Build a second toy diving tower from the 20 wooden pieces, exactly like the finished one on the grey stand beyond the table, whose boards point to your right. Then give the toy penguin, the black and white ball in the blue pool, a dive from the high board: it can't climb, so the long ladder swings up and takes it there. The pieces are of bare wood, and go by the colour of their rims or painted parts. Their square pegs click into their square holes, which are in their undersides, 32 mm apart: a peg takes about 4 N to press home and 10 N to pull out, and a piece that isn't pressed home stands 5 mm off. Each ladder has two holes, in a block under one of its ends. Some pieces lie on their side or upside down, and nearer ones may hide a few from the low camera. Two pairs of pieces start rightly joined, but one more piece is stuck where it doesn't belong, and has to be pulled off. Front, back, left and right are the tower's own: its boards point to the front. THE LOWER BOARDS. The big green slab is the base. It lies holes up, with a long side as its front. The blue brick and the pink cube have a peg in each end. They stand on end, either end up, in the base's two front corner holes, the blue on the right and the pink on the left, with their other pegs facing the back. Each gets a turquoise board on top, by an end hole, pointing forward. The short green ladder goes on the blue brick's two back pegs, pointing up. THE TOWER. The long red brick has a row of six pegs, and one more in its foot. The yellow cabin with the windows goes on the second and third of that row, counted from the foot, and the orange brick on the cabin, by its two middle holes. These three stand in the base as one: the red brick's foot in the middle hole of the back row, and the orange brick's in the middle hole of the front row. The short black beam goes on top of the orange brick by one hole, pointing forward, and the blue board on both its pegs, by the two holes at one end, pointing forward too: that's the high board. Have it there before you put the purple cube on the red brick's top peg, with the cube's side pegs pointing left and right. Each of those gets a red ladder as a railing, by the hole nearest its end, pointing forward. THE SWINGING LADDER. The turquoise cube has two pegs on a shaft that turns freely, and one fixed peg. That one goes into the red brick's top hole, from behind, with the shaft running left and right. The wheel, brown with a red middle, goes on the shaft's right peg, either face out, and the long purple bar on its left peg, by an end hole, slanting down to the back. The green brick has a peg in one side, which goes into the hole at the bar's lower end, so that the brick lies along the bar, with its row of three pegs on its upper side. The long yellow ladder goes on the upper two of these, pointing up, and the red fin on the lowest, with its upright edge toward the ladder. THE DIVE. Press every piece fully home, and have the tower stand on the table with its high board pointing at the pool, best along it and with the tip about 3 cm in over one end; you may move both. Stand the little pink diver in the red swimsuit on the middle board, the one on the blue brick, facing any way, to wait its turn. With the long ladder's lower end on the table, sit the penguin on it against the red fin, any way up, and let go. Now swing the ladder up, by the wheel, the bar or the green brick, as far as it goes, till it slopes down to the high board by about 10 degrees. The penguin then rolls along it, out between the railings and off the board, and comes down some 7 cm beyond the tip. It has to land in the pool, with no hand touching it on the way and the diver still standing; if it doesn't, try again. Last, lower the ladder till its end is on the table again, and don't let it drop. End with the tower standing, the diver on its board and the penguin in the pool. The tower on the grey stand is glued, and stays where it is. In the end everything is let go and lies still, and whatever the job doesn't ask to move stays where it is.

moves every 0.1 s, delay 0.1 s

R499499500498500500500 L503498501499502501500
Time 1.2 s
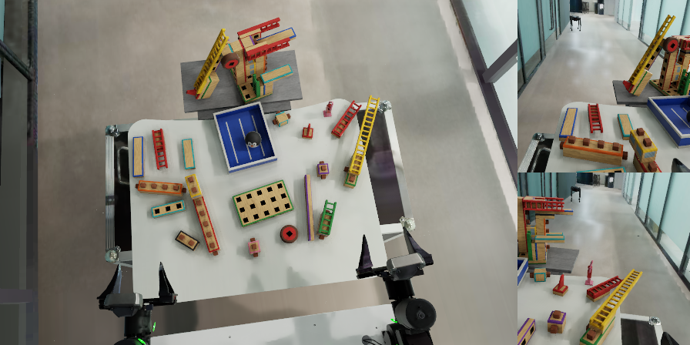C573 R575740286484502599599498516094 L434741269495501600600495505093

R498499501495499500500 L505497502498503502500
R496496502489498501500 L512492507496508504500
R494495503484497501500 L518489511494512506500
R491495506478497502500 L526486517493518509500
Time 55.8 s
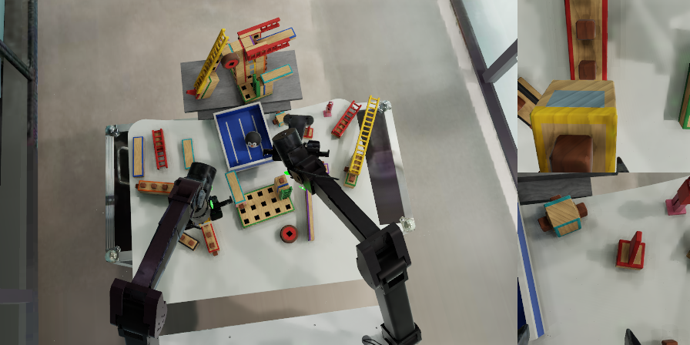C573 R533775356507580559599500489053 L467776295499600498595501531031

R526536526497505501500 L504527486
R512526518 L502525498
R500519512 L502518502
R496510506 L501509505
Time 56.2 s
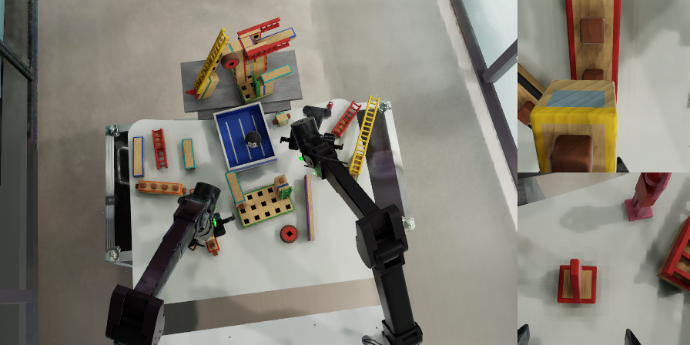C573 R541785364510582557598500483053 L468783291500600500595500532031

R496506502 L500506503
R497504500 L500504501
R497504500 L500504501
R497504500 L500504501
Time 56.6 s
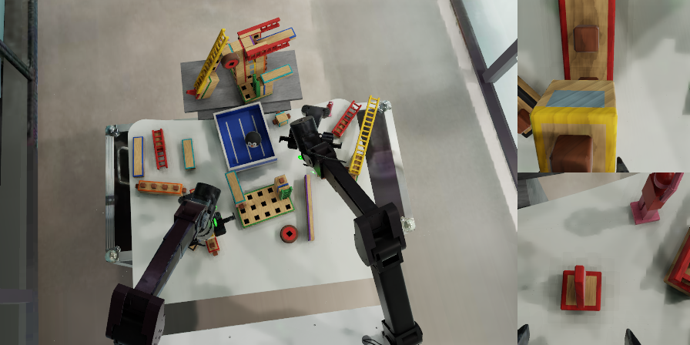C573 R541785364510581557599500483053 L468784291500600501595500532031

R497504500 L500504501
R498504499 L500503501
R499502500
hold
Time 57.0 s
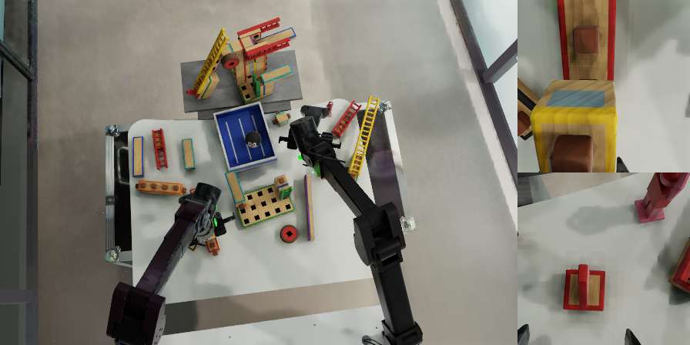C573 R540786364509582557599500484053 L468785291500600500595500532031

hold
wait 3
L499502500
L499505499
L499506498
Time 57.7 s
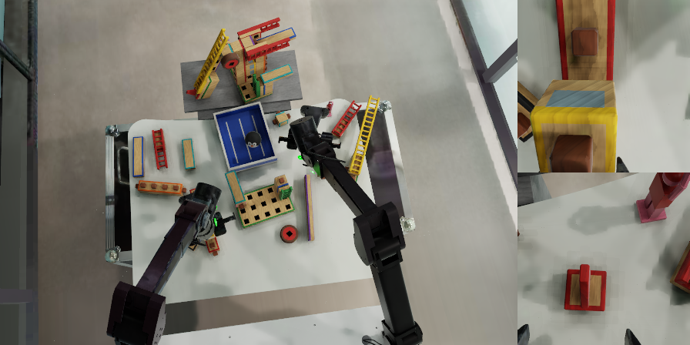C573 R540786364508582557599501485053 L468785291500600501595500532031

L499506498499501500490
L500506499
L500506499
L500504500
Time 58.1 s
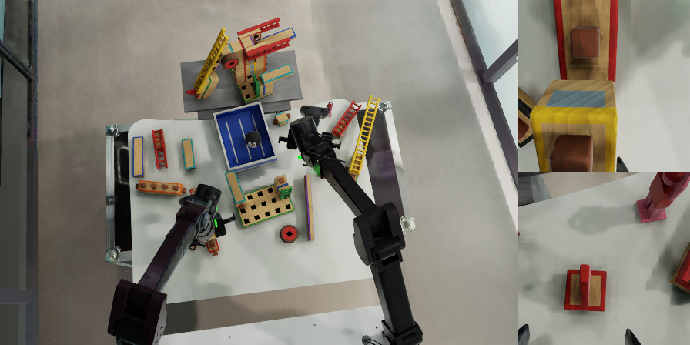C573 R540786364508582557599501485053 L468787291500600501595500532031

L500505499
L500503499
hold
hold
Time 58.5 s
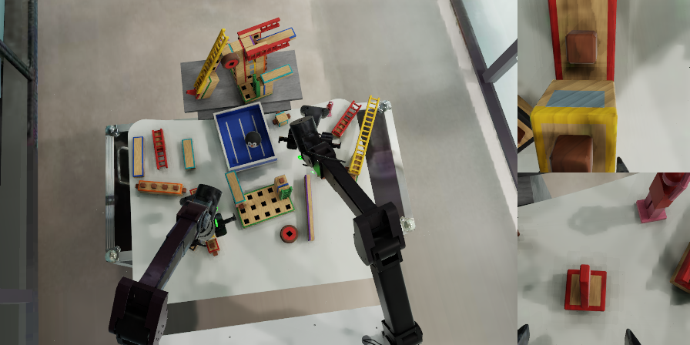C573 R540786364508582557599501485053 L468788291500600500595500532031

hold
L500505497
L500509495498500500490
L499511494497500500490
L498513492495500500490
L499512492496500500490
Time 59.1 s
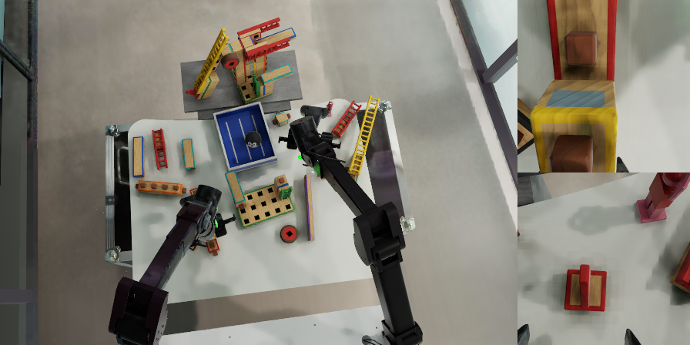C573 R540786364508582557599501485053 L468790291500600500595500532031

L499509492496500500490
L499503497499500500490
L500499501501500500490
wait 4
L501501500500500500523
L501500500500500500523
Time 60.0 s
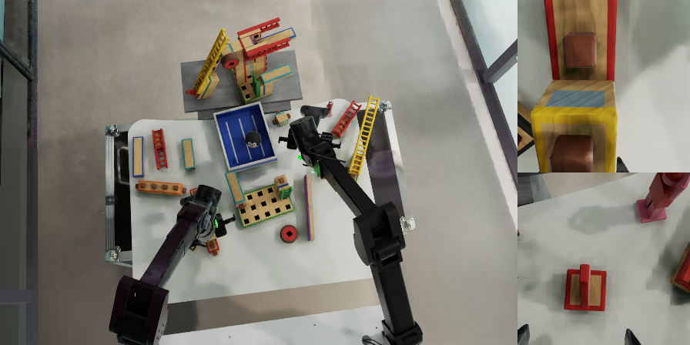C573 R540786364508582557599500485053 L468790291500600500595500532035

L500500500500500500517
hold
hold
hold
